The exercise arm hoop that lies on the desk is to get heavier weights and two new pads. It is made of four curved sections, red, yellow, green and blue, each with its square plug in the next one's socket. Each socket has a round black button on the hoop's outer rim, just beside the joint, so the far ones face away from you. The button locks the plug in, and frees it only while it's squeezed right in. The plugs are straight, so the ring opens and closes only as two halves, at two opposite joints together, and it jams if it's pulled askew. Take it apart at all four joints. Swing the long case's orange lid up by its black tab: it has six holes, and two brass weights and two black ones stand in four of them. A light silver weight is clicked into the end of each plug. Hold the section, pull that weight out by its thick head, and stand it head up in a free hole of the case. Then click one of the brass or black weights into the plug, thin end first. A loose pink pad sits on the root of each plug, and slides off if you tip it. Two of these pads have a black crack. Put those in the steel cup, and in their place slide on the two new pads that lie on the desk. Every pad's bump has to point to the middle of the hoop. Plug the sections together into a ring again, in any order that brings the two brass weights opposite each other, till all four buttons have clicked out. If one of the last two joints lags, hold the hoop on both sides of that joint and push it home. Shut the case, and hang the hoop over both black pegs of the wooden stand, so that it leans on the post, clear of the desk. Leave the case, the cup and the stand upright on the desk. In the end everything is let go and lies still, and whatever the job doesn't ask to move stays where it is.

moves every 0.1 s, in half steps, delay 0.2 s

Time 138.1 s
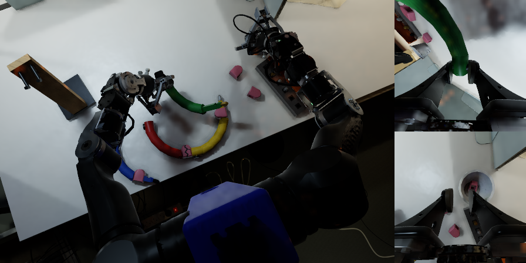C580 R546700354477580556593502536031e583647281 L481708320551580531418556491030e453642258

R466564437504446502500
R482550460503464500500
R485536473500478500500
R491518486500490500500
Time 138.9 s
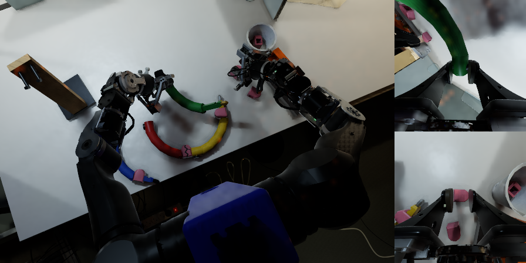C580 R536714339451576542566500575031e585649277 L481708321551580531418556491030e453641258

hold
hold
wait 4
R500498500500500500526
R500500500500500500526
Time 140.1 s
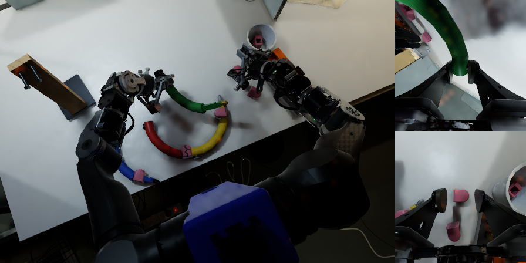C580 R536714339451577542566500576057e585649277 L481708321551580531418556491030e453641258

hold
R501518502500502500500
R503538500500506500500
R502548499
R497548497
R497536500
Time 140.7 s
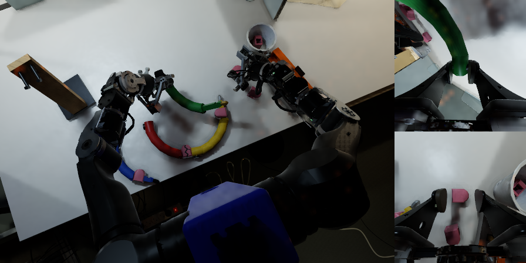C580 R537719339452576543567500574057e583651277 L481708321551580531418556491030e453641258

R498528501
R498514501
R498504501
hold
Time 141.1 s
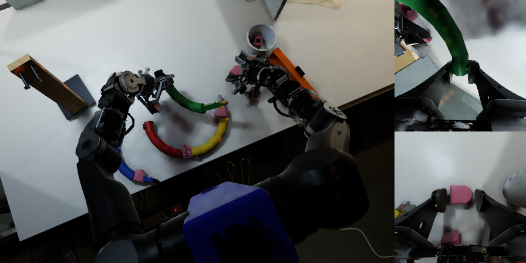C580 R537725339452576543567500574057e578653278 L481708321551580531418556491030e453641258

hold
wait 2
R501502502500500500460
R503502500501500502460
R503502500500500500460
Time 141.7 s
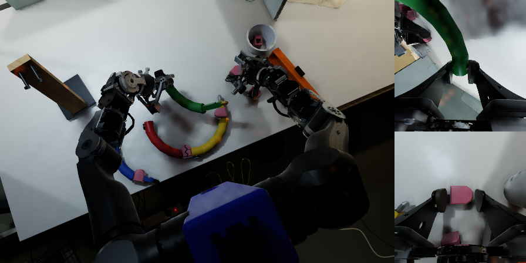C580 R536726339452576543567500574050e577653278 L481708321551580531418556491030e453641258

R502502499500500500460
R502502499500500500460
R502502499500500500460
R500474497
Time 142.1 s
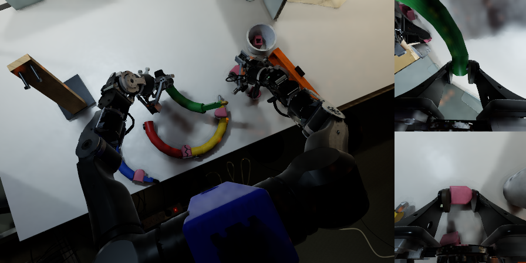C580 R537726339452576544567500574041e577653278 L481708321551580531418556491030e453641258

R500444497
R502430487506488492490
R511436475510478481490
R508442451513462468490
R504440436516450460490
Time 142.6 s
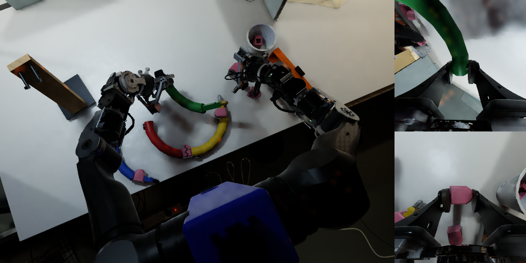C580 R535716337452577542563497578041e584649277 L481708321551580531418556491030e453641258

R501438426518444459490
R501436426519442458490
R501436426519442458490
R499434428519442458490
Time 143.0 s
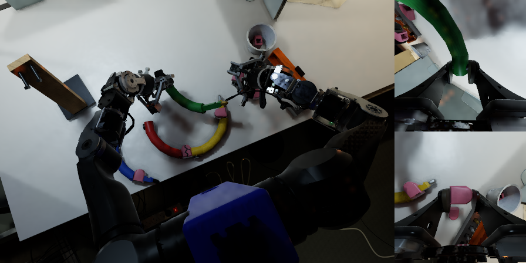C580 R535704325461584537529473592041e594641276 L481708321551580531418556491030e453641258

R496438433516446460490
R495438441517450465490
R487456456513462476490
R480476470510472484490
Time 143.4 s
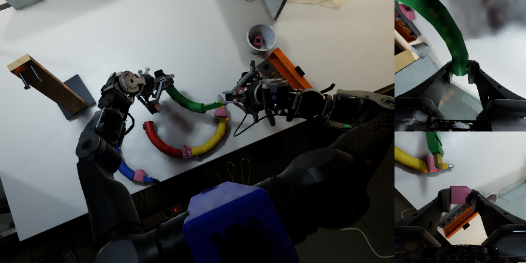C580 R536693311475590535483460590041e598635278 L481708321551580531418556491030e453641258

R473498486505486490490
R463512490
R472510495
R489504499
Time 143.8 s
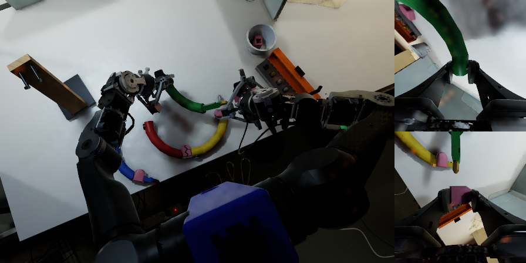C580 R533689305480591537464458584041e596636280 L481708321551580531418556491030e453641258

hold
R503498503
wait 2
R496508501
R493518501
R486524499
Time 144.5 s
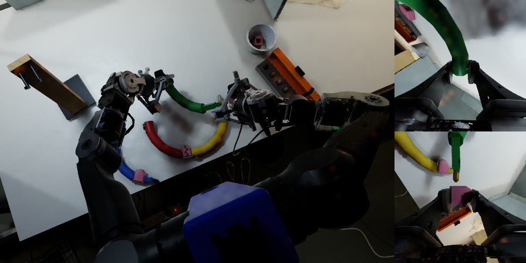C580 R530690305479591537464458583041e593639280 L481708321551580531418556491030e453641258

R482524494
R475522492
R469522492
R467520491
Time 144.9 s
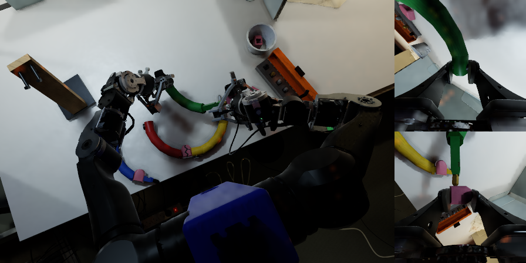C580 R528694306480591538464458583041e591642280 L481708321551580531418556491030e453641258

R468518496e472514510
R471516496e475510511
R475514498
R486508499 L504498499
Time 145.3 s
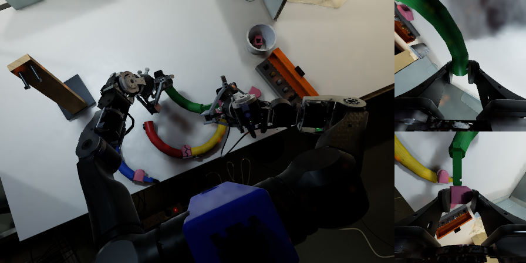C580 R522698304480591536463459583041e586646281 L480709321550581531417555490030e453641258

R494504500
hold
hold
hold
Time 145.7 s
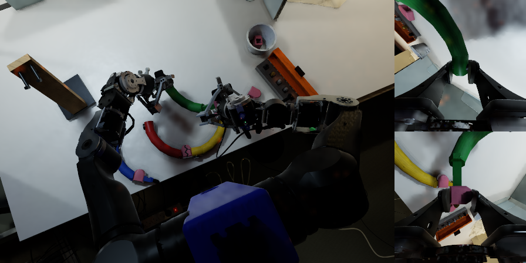C580 R520699304479591536463459583041e584647281 L481709321551580531417556491030e453641258

R500500500500502500509
hold
R492506499
R483510499
R476516497
R473518496
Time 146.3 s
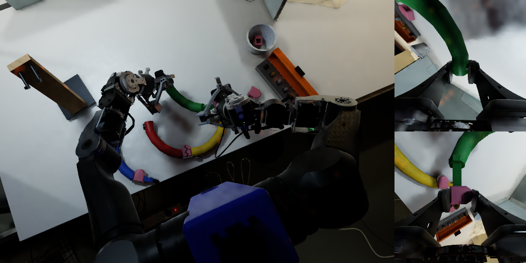C580 R519700304479591536464459583041e583647281 L481709321551580531417556491030e453641258

R472518498
R472518498
R473516496
R476514497
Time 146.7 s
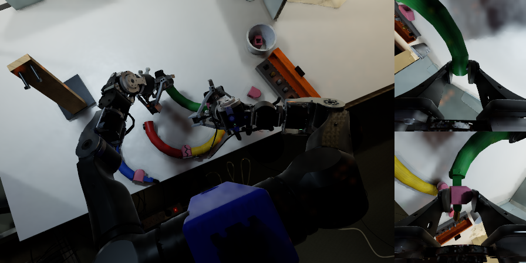C580 R514704303479591536464459583041e578651281 L481708321551580531417556491030e453641258

R486508499
R494502500
hold
hold
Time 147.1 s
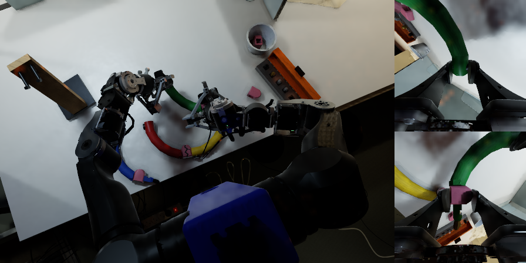C580 R511706303480591536464459583041e574653281 L481709321550581531417555491030e453641258

R497500500501500502517
R498500501501500502517
R500500497500498500510
hold
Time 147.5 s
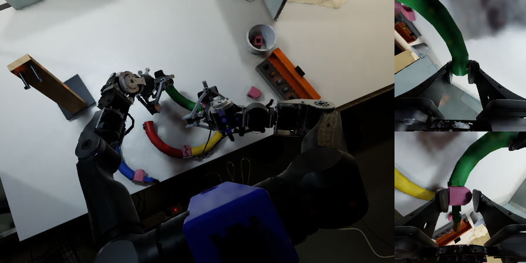C580 R511706304480591537464458583052e574653281 L481708321551580531418556491030e453641258

hold
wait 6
R505476490
R510454481
R512448480497502503500 L513488518502490490490
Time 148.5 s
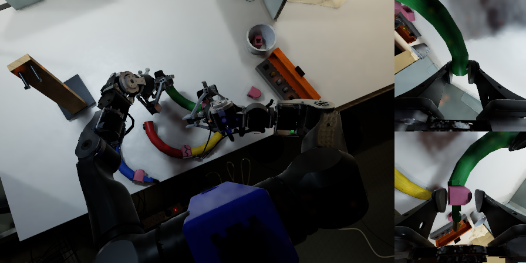C580 R511705303480591537464458583057e574652281 L481709320551580531417556491030e453641258

R514452486495506504500 L527476535506478479490
R521470503489518512500 L546454558513462466490
R525486518481530521500 L555444569516454457490
R539496530472544526500 L551434564519450455490
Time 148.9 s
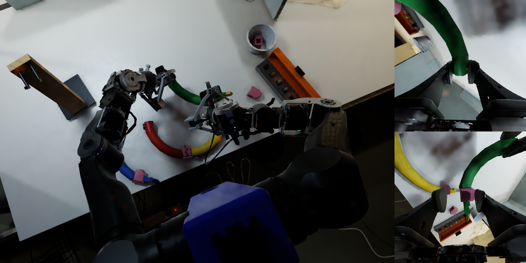C580 R513696299478591534467460585057e578650281 L484705326554574539424563484030e455642258

R547498537466550528500 L541428557518446456490
R553498541465552530500 L517424545515444459490
R553498541466554528500 L499424540515442461490
R555500540466554528500 L483424530514442464490
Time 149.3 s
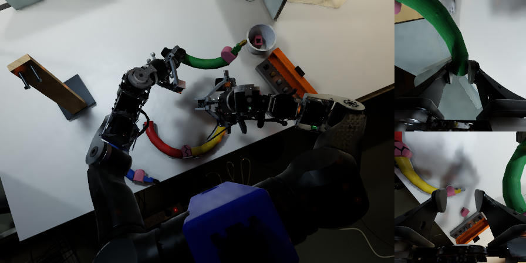C580 R517694303466592521499477597057e586646280 L493691340552552568455584471030e457647256

R551500538465554530500 L472426523512440464490
R554500539464554528500 L462432514510440465490
R554500539465552530500 L454436507509438467490e524522479
R550502534469546526500 L452444499509438467490e527518485
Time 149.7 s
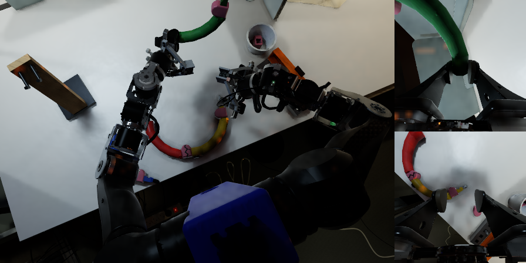C580 R525693310450586512536508593057e595641276 L487677346526535590490594466030e460653250

R546504529471542522500 L445450494507440471490
R531502518479530515500 L439462486505440469490
R524502513486520509500 L438472482504438465490
R512502505494508505500 L438488473503438463490
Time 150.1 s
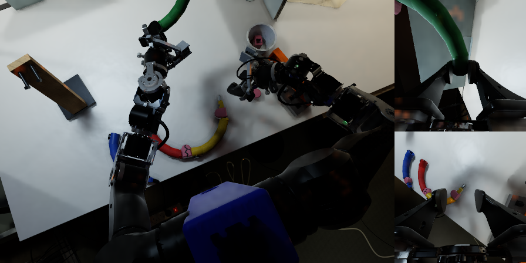C580 R532693316438578511558536573057e599638274 L475667346490530595524593473030e466657247

R507502502 L440500467500440463490e521502503
L444516458499440462490e510500502
Re494514490 L443524454499442467490
Re494518487 L459538451497444463490
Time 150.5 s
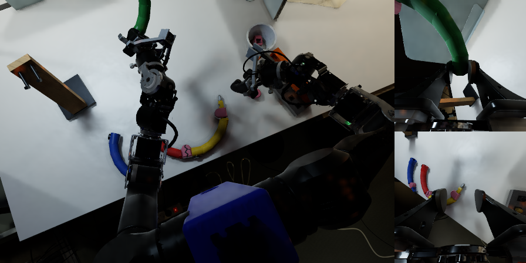C580 R534693317437576512561541568057e600638273 L462667340457539582556582490030e474659246

L471558444492446457490
R500502497 L488574439490450454490e502502496
L497582437490452454490
L514590436487456453490
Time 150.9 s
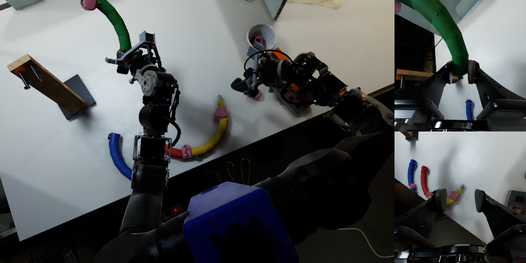C580 R535693318436576513562540568057e599639271 L454677329443558558577562514030e477659246

L531602435487458448490
Re494516490 L553602442487468448490
Re492516488 L567602446486472446490
L572594455486478449490
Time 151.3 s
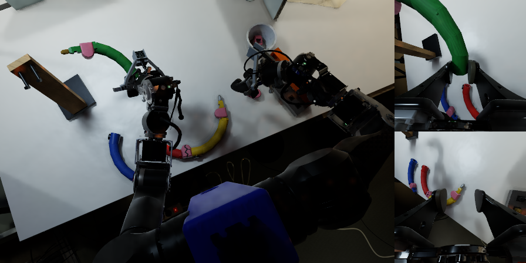C580 R535693318437576512561540568057e599640271 L459696317455582536588532535030e478660244

L574584464488484455490
L549576477492490472490
L525574487497494487490
L505558493
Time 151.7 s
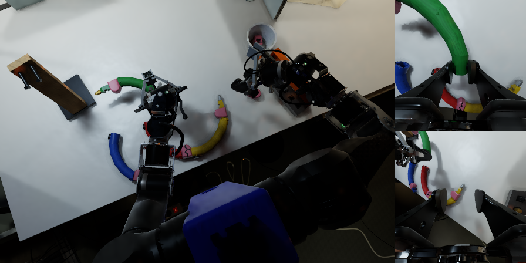C580 R534693318436576512561541568057e598641270 L474713308483595524588504547030e480662242

Re492514491 L493542498
Re494512492 L488516508
L493506501
L495504497
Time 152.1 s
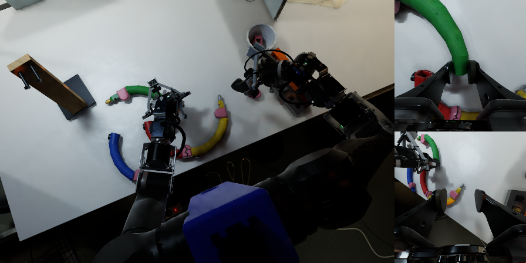C580 R535693318437576512561540568057e598642269 L478725307488597523587499549030e479661243

L495504497
L495504497
L495504497
L496504498
L497502497
L497502497
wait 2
R483510477503488495500 L497500500500502500532
R468520453508474488500 L498500501500502500532
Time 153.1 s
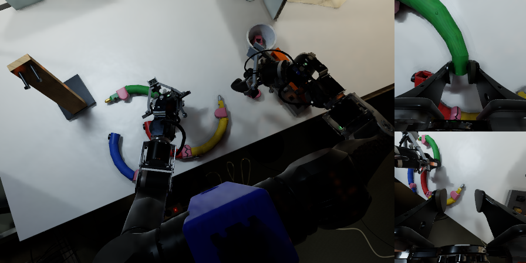C580 R535693318436576512561541568057e597643269 L477725307488597523587499549030e479661243

R440530417513456484500 L497500500498500501526
R425536399516444479500 L499500498498498501508
R415538386516440479500 L500478500
R410534390517440480500 L500454500
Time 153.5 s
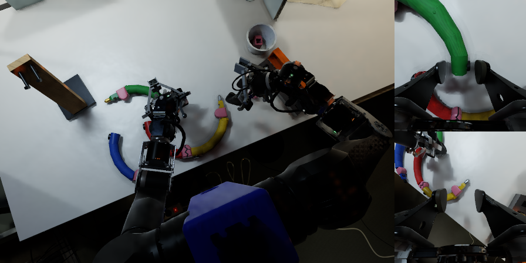C580 R529698307444583505549528583057e595646268 L477725307488597523588499548060e479661243

R409534389517440480500 L493448498502504499500
R409534389517440480500 L487456490502508499500
R414530398517444483500 L461472463500520497500
R421526407514448486500 L444480443500532497500
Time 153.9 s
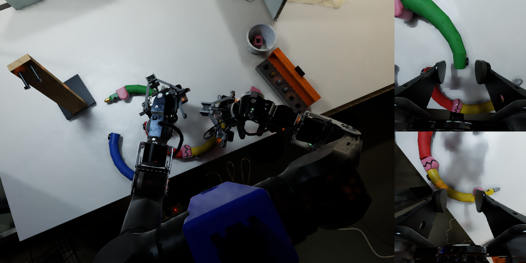C580 R515708286462592497514509599057e584655267 L477717307489597523588499547061e475662241

R442518434509464489500 L432494426500532503500
R458510457505476493500 L440504423500530506500e426502421
R479504484503490497500 L460508437498522504500e443496441
R492500499 L467508455498516507500
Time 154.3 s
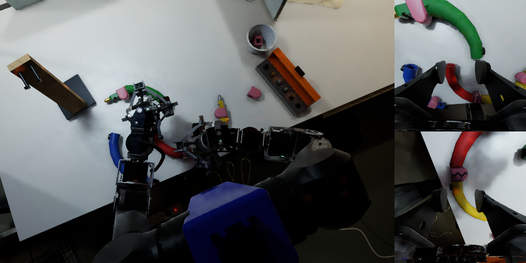C580 R502713269473596495484501599057e570662265 L468713298495596526596497528061e465663231

L485504479500508503500
L498502491
L504500499
L504500499
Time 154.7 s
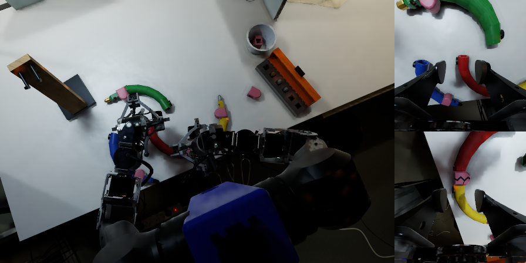C580 R501713268473596495482500598057e568663265 L462714290494597526598501520061e458663223

L504500499
L504500499
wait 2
R507520496 L507520496
R515540493502504499500 L510538494500504500500
R518550490 L509550489
R515552487 L510546494
R506542492 L507536496
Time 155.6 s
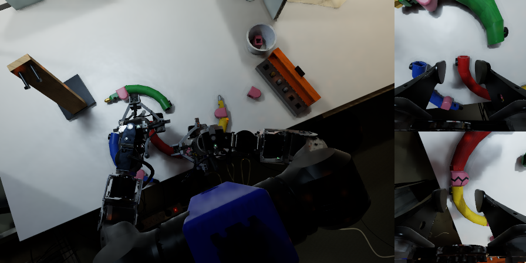C580 R501717269473596498482497598057e568663265 L462718290494596527598501518061e458663223

R502532493 L506530498
R499516493 L504518499
R502508493 L506508500
R499502493 L504502502
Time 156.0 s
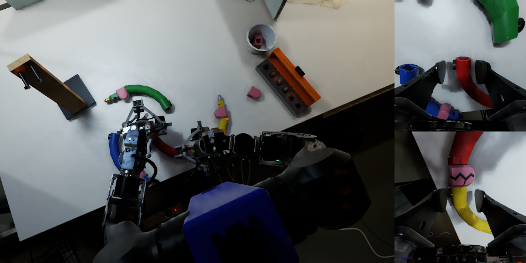C580 R503724269474597498483498599057e568663263 L463724289494596526598501518061e460664223

R500502494 L504500502
R500502494
R500502494 L504500502
R500500494
hold
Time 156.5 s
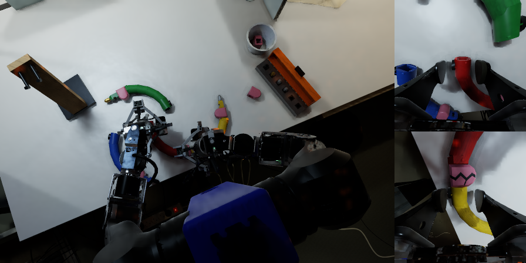C580 R503725269474597497483498599057e568663263 L463725289495596526598501517061e461664223

hold
hold
hold
R499498498498500501460 L500500500500500500460
R499498496498498501460 L501498502500500500460
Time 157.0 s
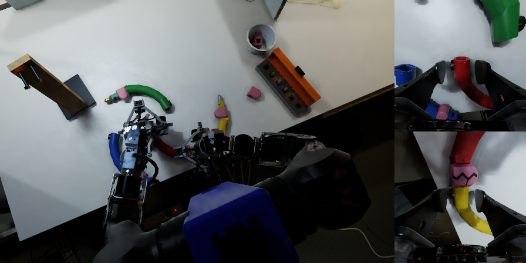C580 R503725268474597497483499599057e568663263 L464725289495596526598500517061e461664223

R499498498500500500460 L501498502500500500460
R500498500500500500470 L501498502500502500470
R499498498500500500470 L501498502500502500471
R499498498500500500470 L500500500500500500471
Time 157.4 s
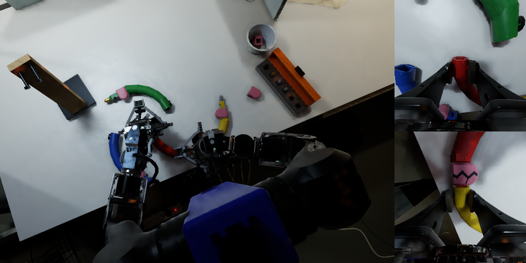C580 R503725268474597497483499599031e568663263 L464725289495596526598500517030e461664223

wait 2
R506500500
R514500501500498500490
R524500503
R532502507
R524502506
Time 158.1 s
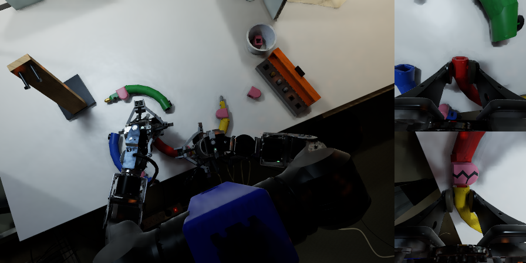C580 R504725268474596497483499599031e569663263 L464725289496597525599500517030e461664223

R513502502
R504502502
R504502502
R504502502
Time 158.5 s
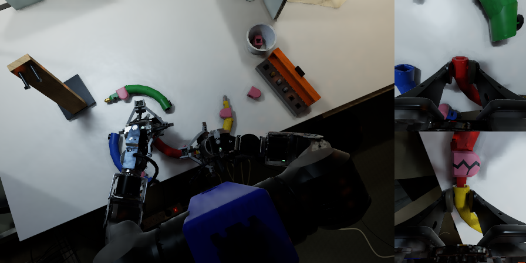C580 R507725268474596496482499598031e572662263 L464725289496597525599500517030e461664223

R504502502
R504502502
R504502502
R504502502
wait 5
R515500503500498500490
R531498505
R549500508
R555500509500502500490
R546500508
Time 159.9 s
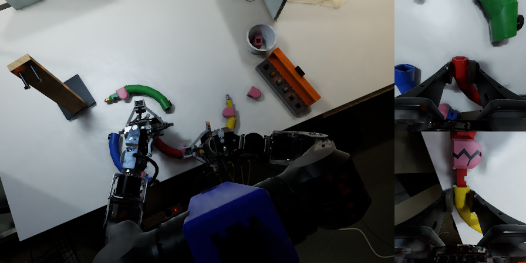C580 R509725269474596496481499598031e574661264 L464725289496597525599500517030e461664223

R536500506
R518500503
R506498500
R500498500
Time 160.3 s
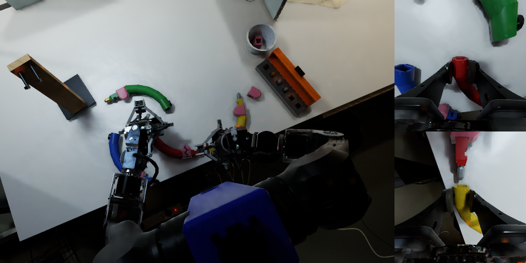C580 R518725270474596496482499598030e581658264 L464725289496597525599500517030e461664223

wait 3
R498472501 L500476500
R498446501 L500452500
R495446512504514502490 L492446494
R494458524507528502490 L477456482
